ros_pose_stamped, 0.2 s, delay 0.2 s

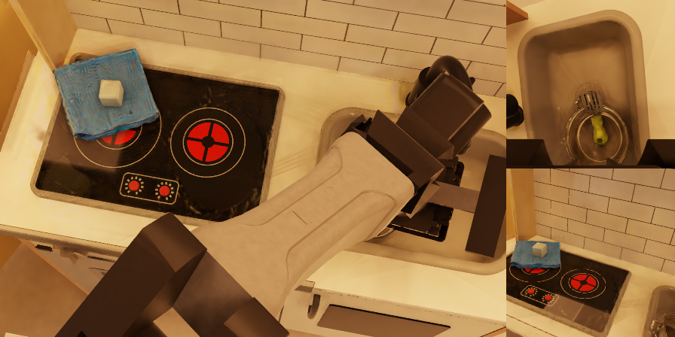R 368 -231 44, 23 -28 -93, -96 10 -26, 30. Camera 97 -145 780, 35 6 -94, 18 -98 0
pose: {position: {x: 0.3678, y: -0.2306, z: 0.0443}, orientation: {x: 0.646, y: -0.741, z: 0.182, w: 0.006}}
gripper: {position: 0.0302}

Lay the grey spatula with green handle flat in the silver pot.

pose: {position: {x: 0.3724, y: -0.2437, z: -0.0118}, orientation: {x: 0.643, y: -0.746, z: 0.170, w: 0.045}}
gripper: {position: 0.0300}
